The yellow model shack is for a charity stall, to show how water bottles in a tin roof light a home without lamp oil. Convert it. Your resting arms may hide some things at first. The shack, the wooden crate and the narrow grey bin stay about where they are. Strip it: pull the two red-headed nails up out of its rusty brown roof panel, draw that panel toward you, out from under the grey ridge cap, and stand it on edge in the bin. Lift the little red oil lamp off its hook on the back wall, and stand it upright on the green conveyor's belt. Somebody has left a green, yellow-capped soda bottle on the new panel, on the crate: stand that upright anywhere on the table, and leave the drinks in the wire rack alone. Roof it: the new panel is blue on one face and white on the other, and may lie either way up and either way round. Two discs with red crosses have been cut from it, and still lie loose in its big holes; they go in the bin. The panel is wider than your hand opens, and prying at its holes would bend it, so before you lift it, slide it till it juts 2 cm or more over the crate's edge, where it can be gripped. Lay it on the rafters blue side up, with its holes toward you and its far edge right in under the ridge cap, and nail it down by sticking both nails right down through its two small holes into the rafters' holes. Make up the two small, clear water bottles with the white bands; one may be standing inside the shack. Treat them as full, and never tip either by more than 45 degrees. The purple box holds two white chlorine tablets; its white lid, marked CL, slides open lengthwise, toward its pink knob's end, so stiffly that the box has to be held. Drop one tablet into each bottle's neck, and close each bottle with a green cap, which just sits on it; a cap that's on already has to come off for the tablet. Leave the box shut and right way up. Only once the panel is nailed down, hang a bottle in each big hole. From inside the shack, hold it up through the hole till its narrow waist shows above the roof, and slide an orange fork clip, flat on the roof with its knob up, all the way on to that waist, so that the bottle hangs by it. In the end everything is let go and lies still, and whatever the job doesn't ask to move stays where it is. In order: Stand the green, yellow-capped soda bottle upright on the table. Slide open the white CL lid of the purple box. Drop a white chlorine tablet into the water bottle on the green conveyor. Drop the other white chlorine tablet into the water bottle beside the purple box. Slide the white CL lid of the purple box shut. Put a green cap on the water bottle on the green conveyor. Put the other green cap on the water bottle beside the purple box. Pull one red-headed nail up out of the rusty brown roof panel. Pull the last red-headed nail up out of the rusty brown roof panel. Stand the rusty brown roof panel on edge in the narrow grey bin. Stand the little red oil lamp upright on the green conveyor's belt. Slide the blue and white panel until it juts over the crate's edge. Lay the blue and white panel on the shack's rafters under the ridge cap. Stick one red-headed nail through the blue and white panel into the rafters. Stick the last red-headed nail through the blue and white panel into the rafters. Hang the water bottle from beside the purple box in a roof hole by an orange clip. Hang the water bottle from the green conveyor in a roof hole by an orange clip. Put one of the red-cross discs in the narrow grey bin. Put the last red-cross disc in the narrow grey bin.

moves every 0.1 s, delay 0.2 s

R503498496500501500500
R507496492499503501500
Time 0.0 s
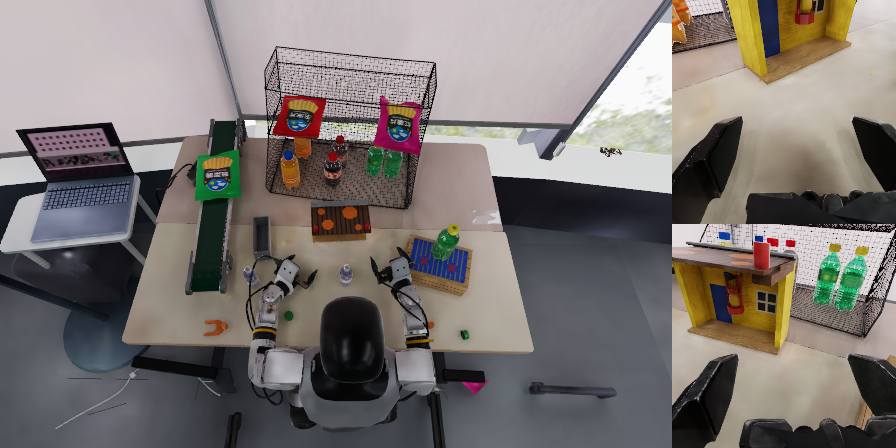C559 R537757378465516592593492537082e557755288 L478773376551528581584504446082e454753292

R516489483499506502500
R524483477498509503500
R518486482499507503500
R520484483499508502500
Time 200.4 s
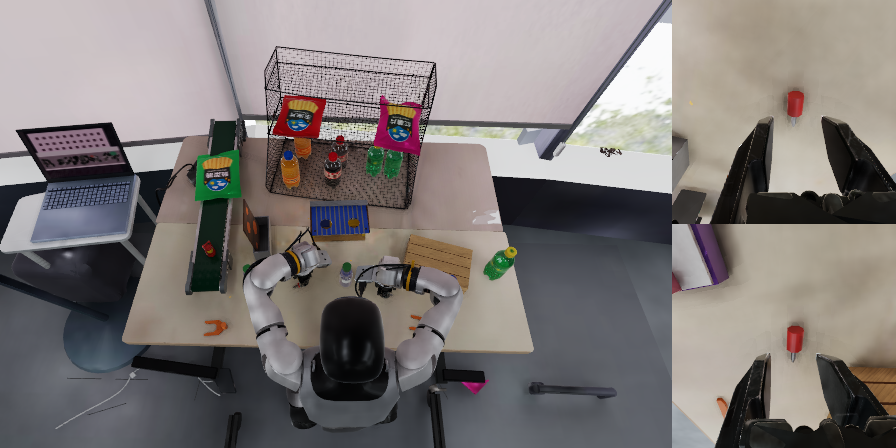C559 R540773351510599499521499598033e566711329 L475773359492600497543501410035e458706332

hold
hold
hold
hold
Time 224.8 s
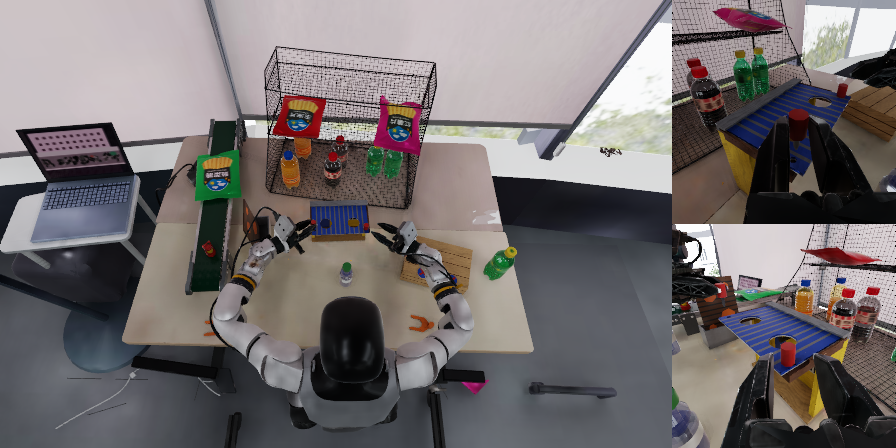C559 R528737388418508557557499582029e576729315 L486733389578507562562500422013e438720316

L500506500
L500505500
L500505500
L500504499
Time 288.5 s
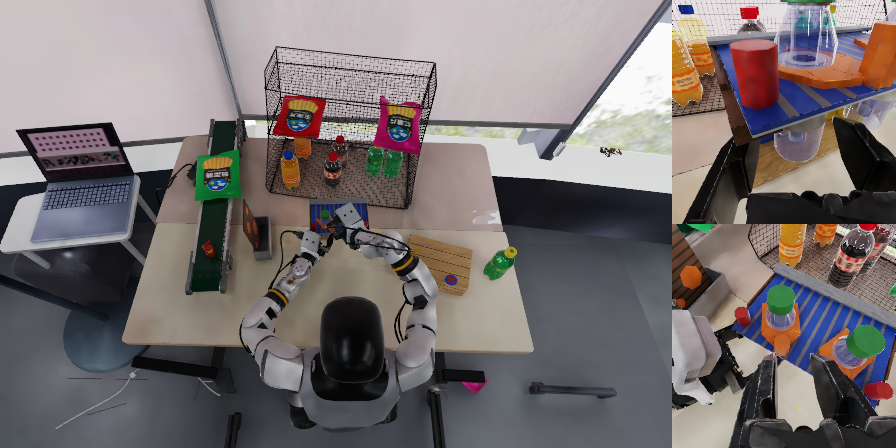C559 R503734386459564565583497556025e555719332 L493755397537513592593500463052e451739315

R533489483513513506508 L496500481
R524489488510510505500 L498497487
R523490487510510505508 L499497489
R529492487511512505507e511522479 L498498488
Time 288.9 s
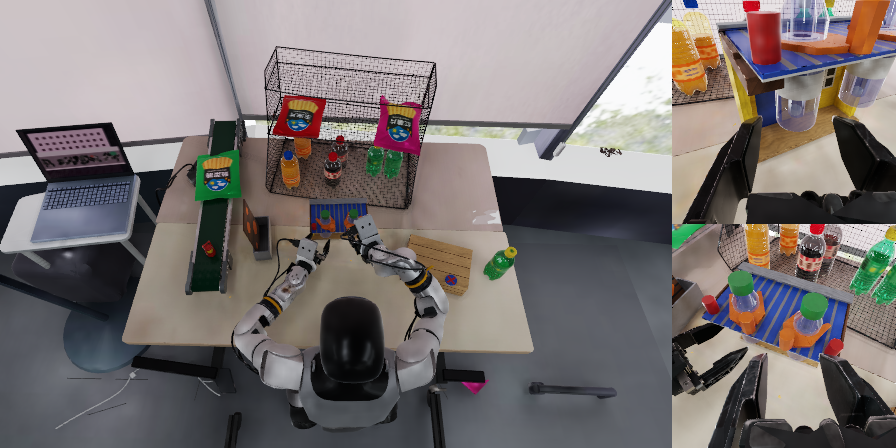C559 R515733381467554578591496542038e563727326 L490757391537514592593500463052e447740311

R526495489508510504500e508520481 L498499490
R526493489509511503507 L499499491
R533497488508513503507 L499499491
R528501488506511502500 L498500492
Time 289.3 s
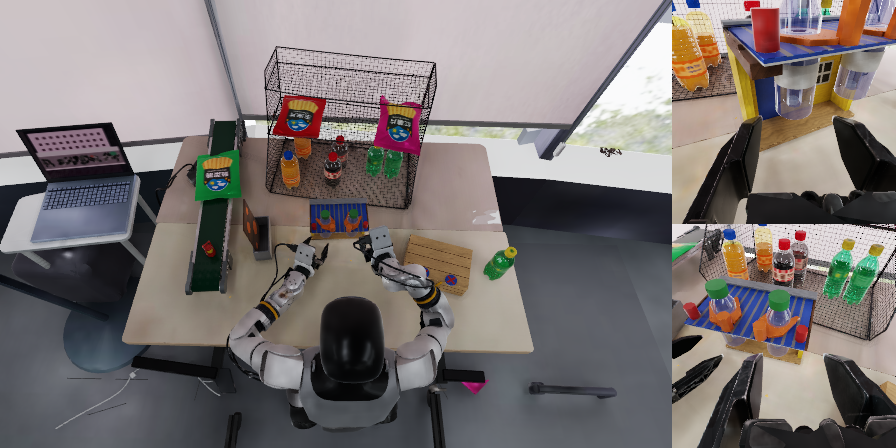C559 R524730377474544586595497530046e568734319 L489757387537513592593500462052e444740308

R528504489503511502500 L500498495
R529511488500512502500 L500498496
R530516488498512502500 L500499496
R529517488497512501500 L500499497
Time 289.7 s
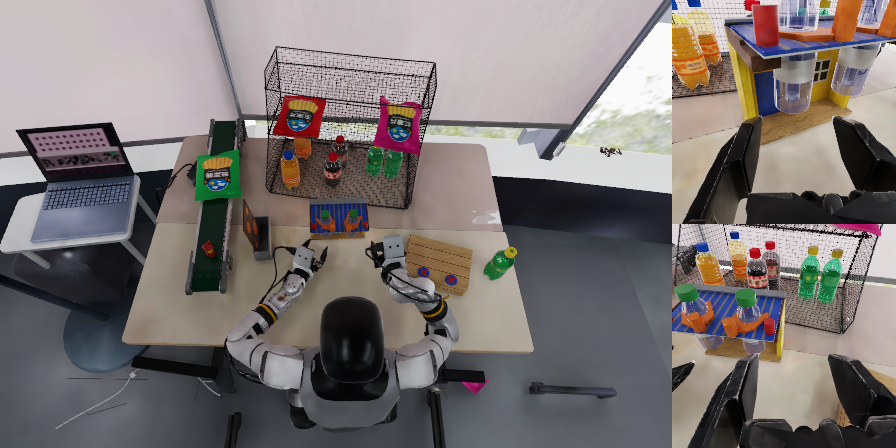C559 R534731373485539591599499517051e571738312 L488757385537513592593499462052e443740307

R530521488495512501500 L501499499
R532525487493513500500
R532525487492513500500
R533526486492513500500
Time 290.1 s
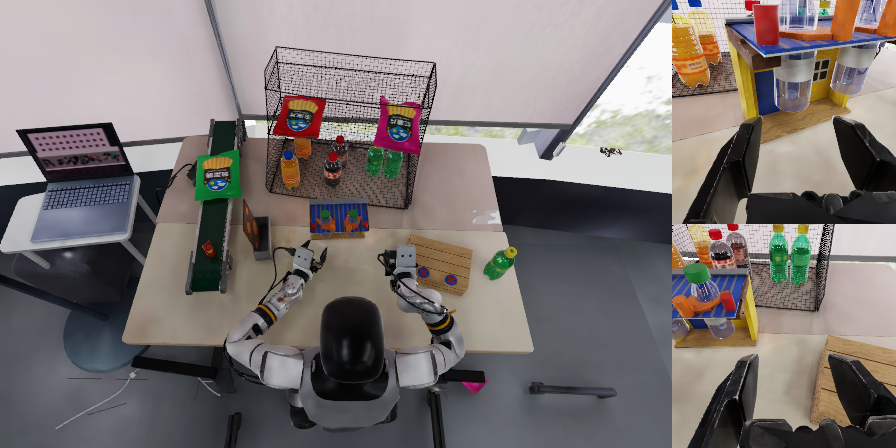C559 R544738369497543590600501502051e574741303 L488757385538513592593499462052e443740306

R531526486492512501500
R521518490495508501500
R518514492496507500500
R517516492495507500500
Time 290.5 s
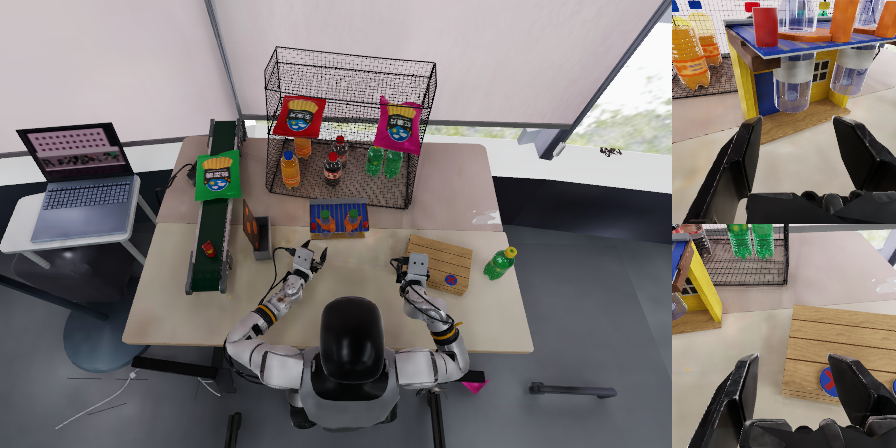C559 R555746365510551585599501488051e576743296 L488757385538512592593500462052e443740306

R518518491494507500500
R516515492495506500500
R513513493496505500500
R511512494497505500500
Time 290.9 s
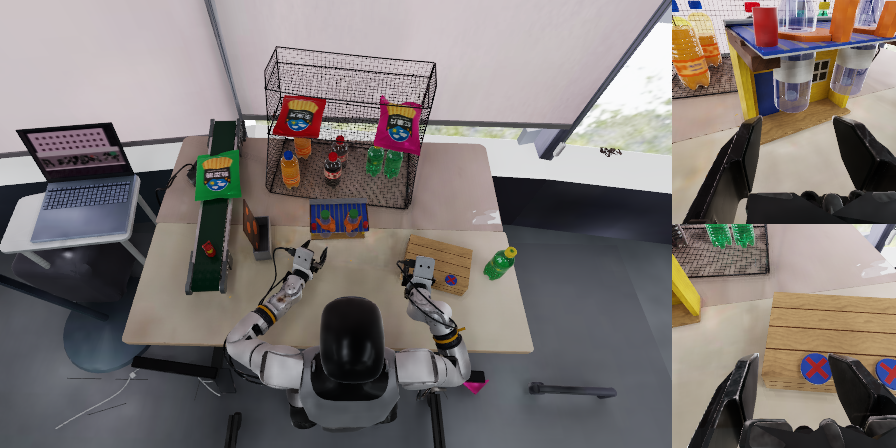C559 R560750363516555582598501481051e576744292 L488757385538512592593500462052e443740306

R509511495497504500500
R508511495497504500500
R508511494496503500500
R508511494496503500500
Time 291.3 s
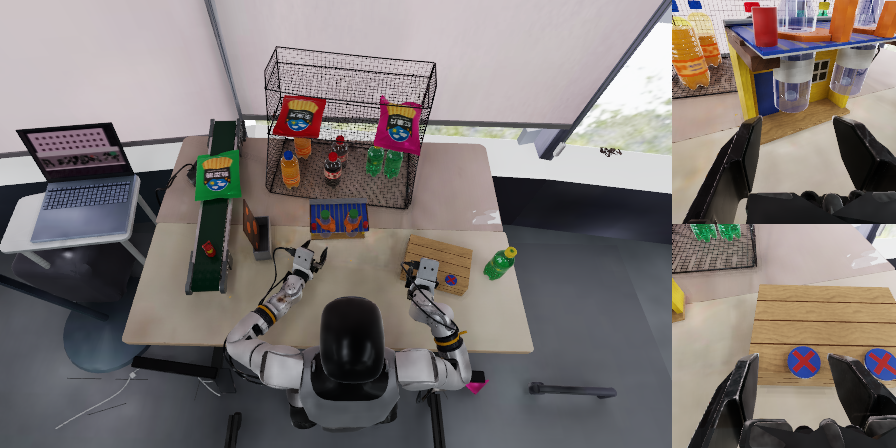C559 R563752362519556580597500476051e576744290 L488757385538512592593500462052e443740306

R507510494497503500500
R504508495497502500500
R503507496
R501506497
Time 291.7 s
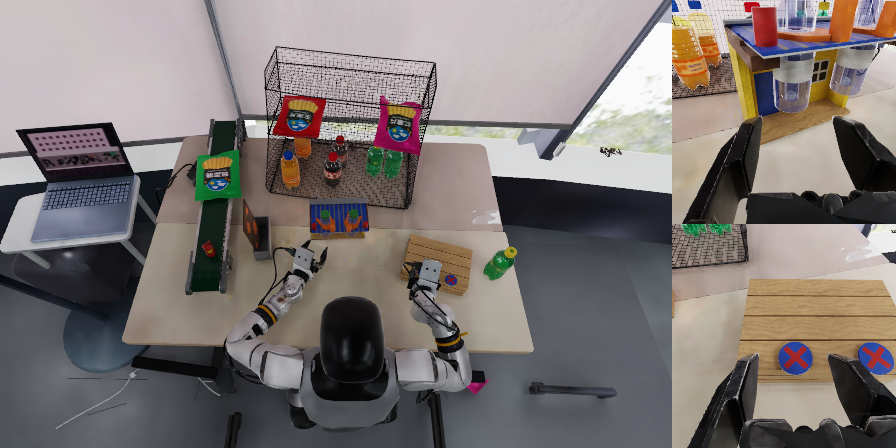C559 R565753361521558579596500473051e576744289 L488757385538512592593499462052e443740306

R501506497
R501506496
R501506496
R500504497
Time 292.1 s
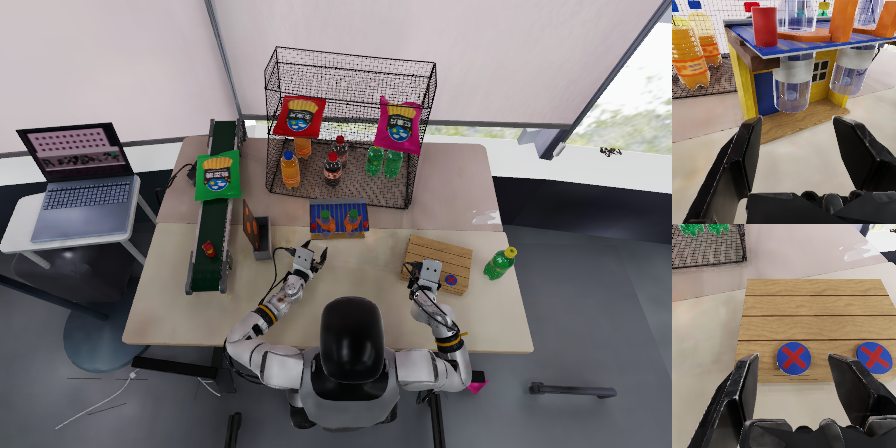C559 R566754361522558578596500473051e576744289 L488757385538512592593499462052e443740306

R499502499
R499502499
R500502499
hold
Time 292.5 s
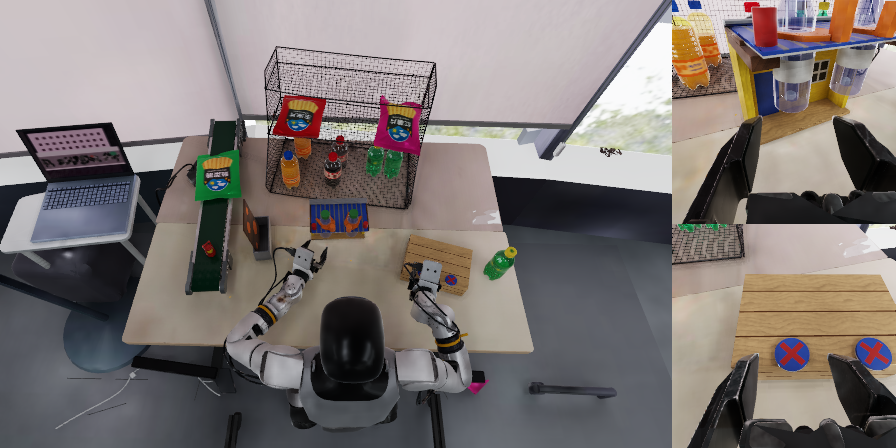C559 R566755361522559577596500473051e576744289 L488757385538512592593499462052e443740306

hold
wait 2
R500501502
R501503503
R503507507
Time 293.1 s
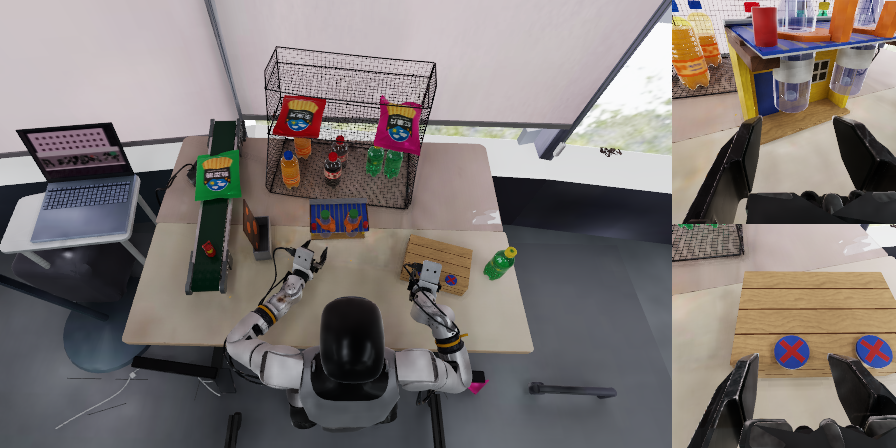C559 R566755360522560577596500473051e576744288 L488757385538512592593499462052e443740306

R504511510
R503508508
R502508506
R501508506
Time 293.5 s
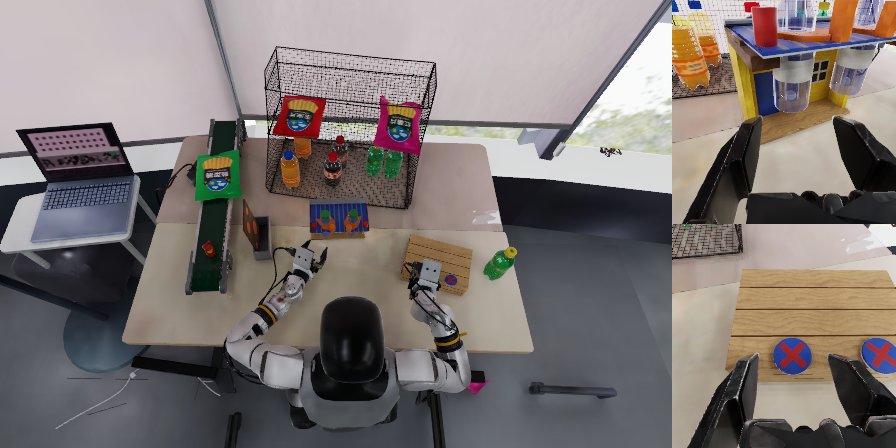C559 R567758362522560577596499473051e576745289 L488757385538512592593499462052e443740306

R502509506500499500500
R502506504
R502506503
R501507502
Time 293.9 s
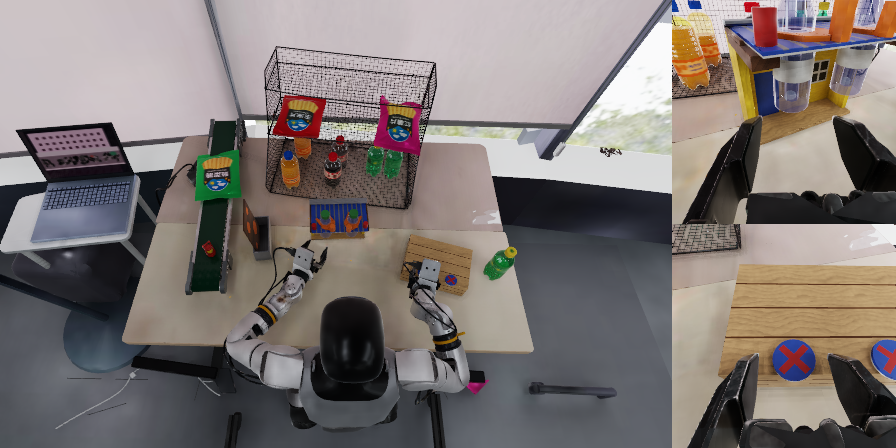C559 R567761364522560577596499473051e575745289 L488757385538512592593499462052e443740306

R501508502
R500506501
R501506500
R500505499
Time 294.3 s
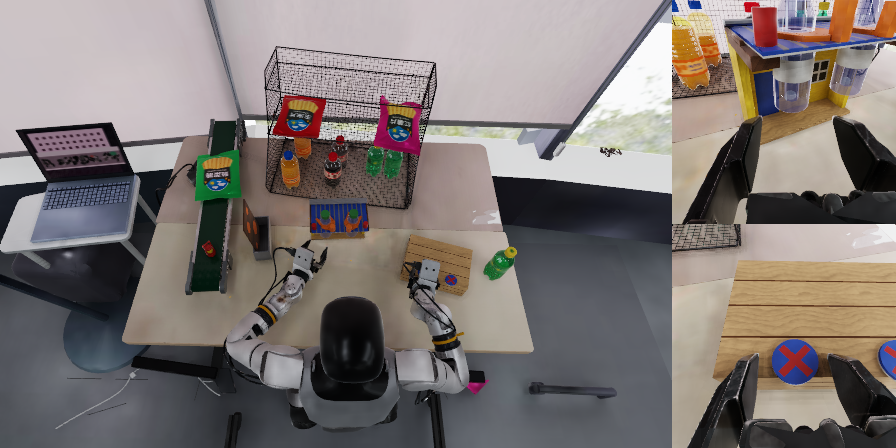C559 R567762365522559578596499474051e575745288 L488757385538512592593499462052e443740306

R500505499
R500505498
R500505498
R500505498498500500460
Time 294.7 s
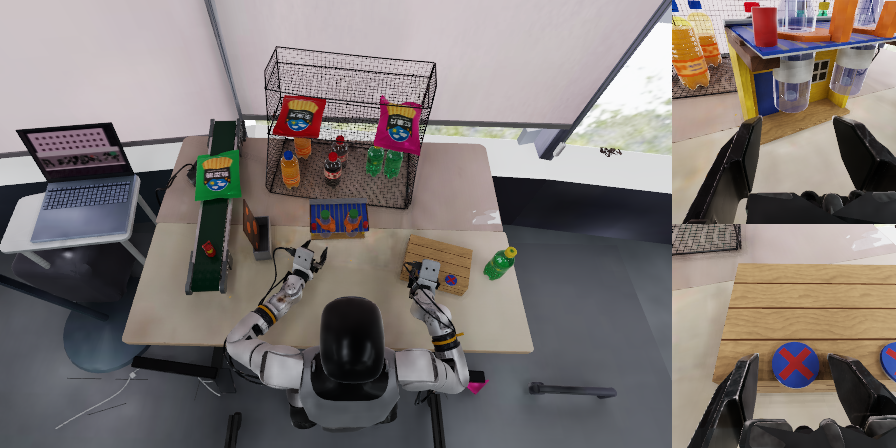C559 R568762365522558578596500473051e575745288 L488757385538512592593499462052e443740306

R500505498498500499460
R500505498498500499462
R500504498498500499466
R500504498498500500466
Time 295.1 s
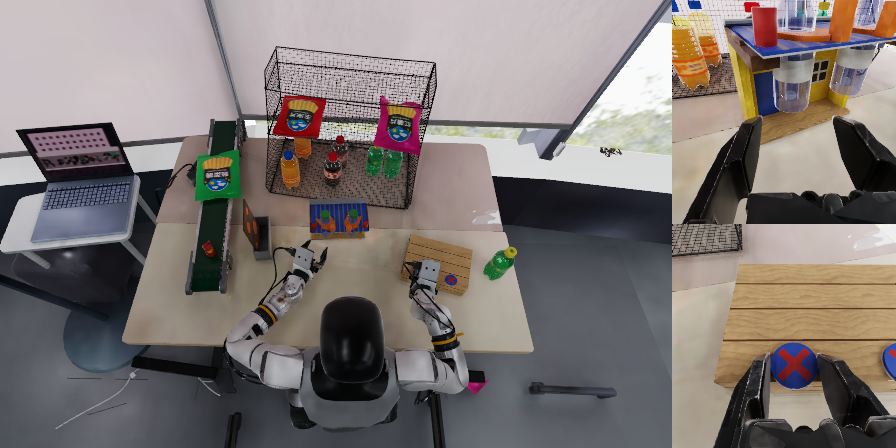C559 R567762366521558579596501474034e575746288 L488757385538512592593499462052e443740306

R500504498498500500466
R500504498
R500503498
R500503498
R500503498
R500504498
R500503498
R500503498
R500503498
R500504498
R500504498
R500504498
R500503498
R500503498
R500501498 L501499498499501499494
R500499498 L502499497498503499494
R500494498 L504498493494506498482
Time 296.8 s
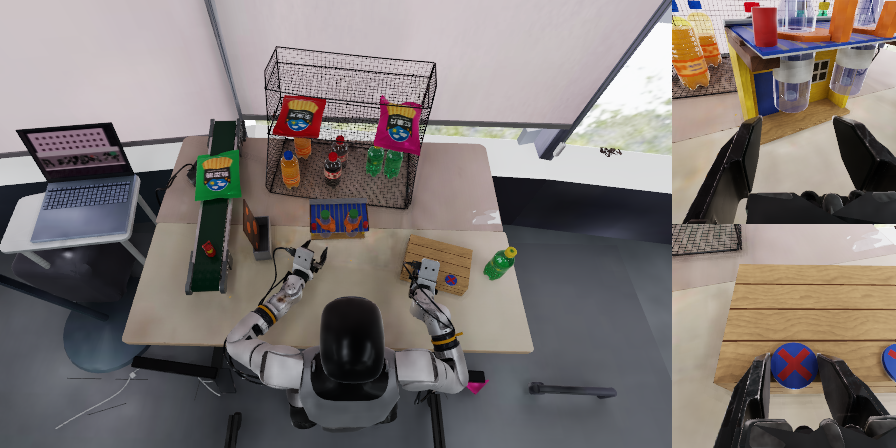C559 R567762366522558578596500473034e575746289 L488757385538512592593499462051e443740306

R501489498 L506499490491509497485
R499484499501499500490 L509496487489512496484
R497480501503498500490 L512495485487514495491
R491478502507493499490 L512495484486515495494
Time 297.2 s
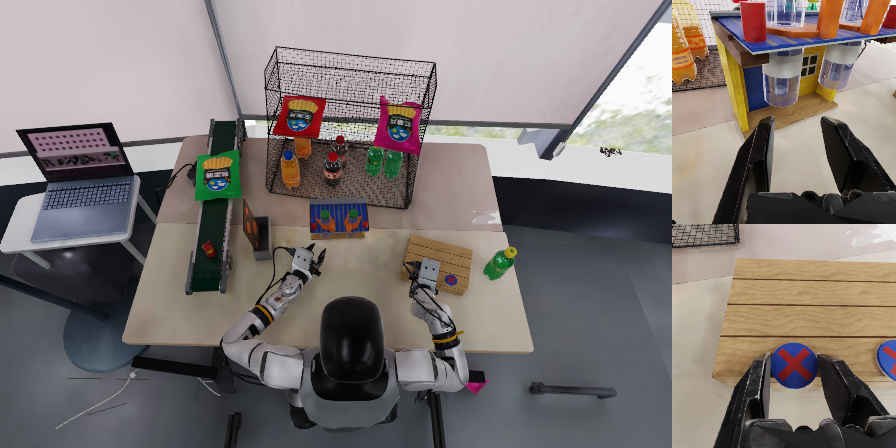C559 R568762364522561576596498474034e575745289 L490757382545518588589495455031e441738306

R486480501509489498490 L513495482485516495500
R480484499512484497490 L512495482484517495500
R478485500515482496490 L512495482484517495500
R475486500516480495490 L512496482484516495500
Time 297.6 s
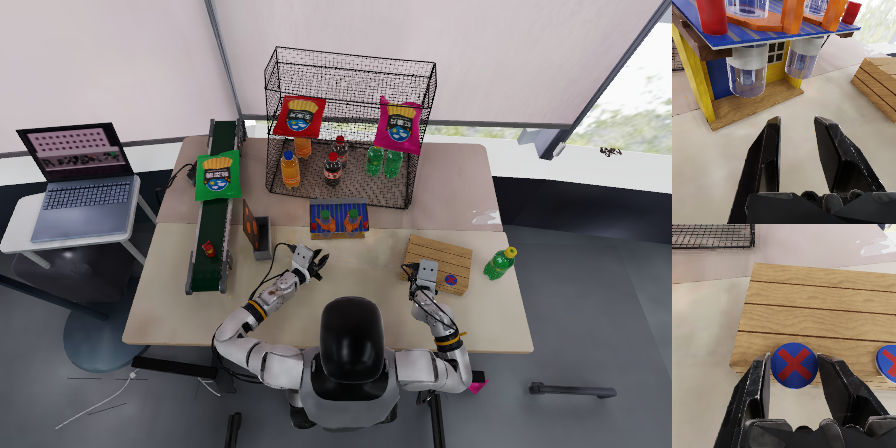C559 R564759363516559579598497482034e577744288 L494755376561528574579482441023e437733307

R473484501516480495490 L511496482484515495500
R472484500516479495490 L509496483484515495500
R471484500516479496490 L509496482484515495500
R471485499516479496490 L509497482483516495500
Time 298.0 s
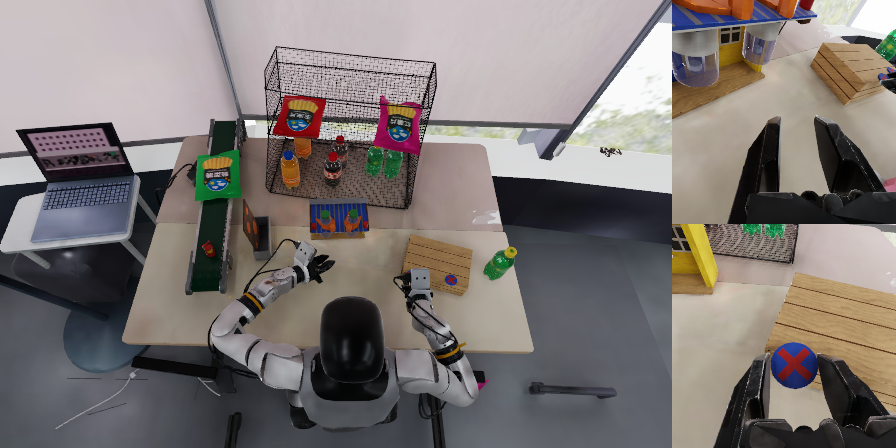C559 R557758361500548588600493504034e578742280 L500754370577535554564466431023e436728309

R471485498516478496490 L509497482483516495500
R472487497516479495490 L508498482483515496500
R472488497515479495490 L509497481483515495500
R471488496515478495490 L510496481483515495500
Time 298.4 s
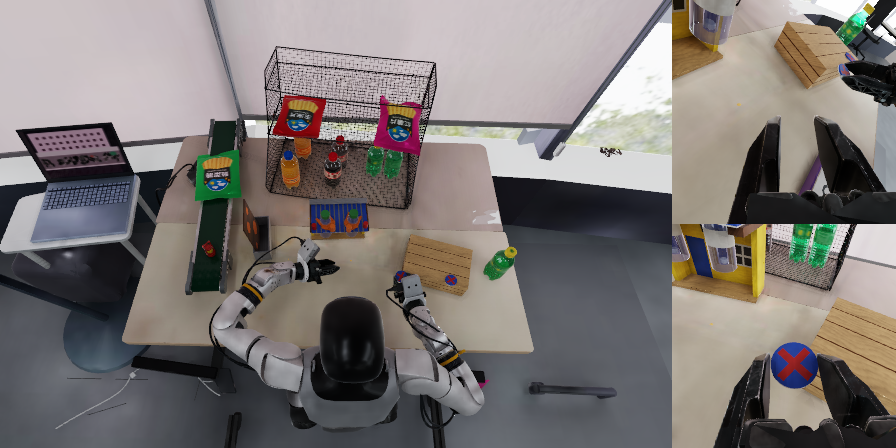C559 R548757359479536591595487527034e579740276 L504752364587538531547451427023e437725313

R472489495514478495490 L510495482483515495500
R471490494514478496490 L509495484484514496500
R471490494514478496490 L507496485485513496500
R471490493515478496490 L504497490489509497500
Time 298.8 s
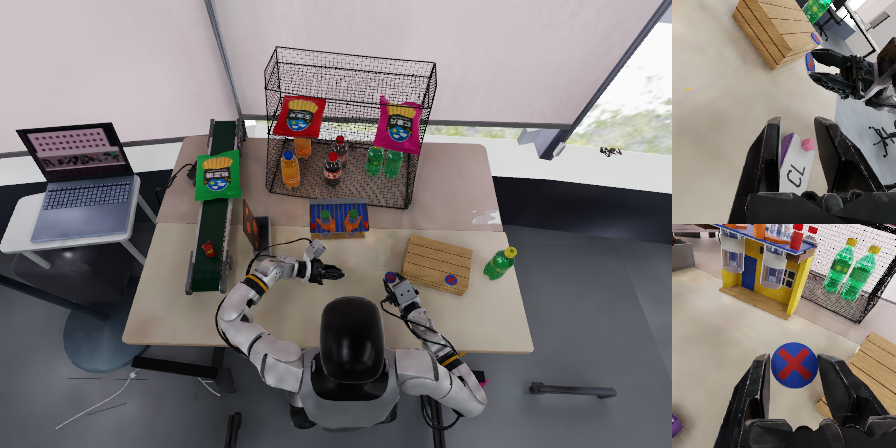C559 R539756358459526587585477547034e580739275 L508751357593536506530435430023e441723318

R472490492514478495490 L502498494493506498500
R473491492513479496490 L500498498496503499500
R475491493512481497490 L500498500
R480492494510485498490 L499498502
